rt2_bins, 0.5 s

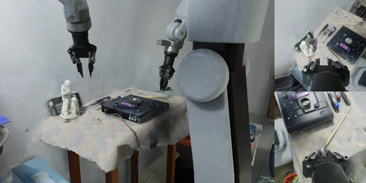R 353 -257 52, 9 24 -97, 94 -35 0, 16. L 399 182 190, 27 -32 -91, -76 -65 0, 28. Camera -238 682 352, 60 -75 -27, -78 -63 0

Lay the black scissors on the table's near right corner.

0 95 122 120 128 127 151 255 128 128 128 128 128 128 184
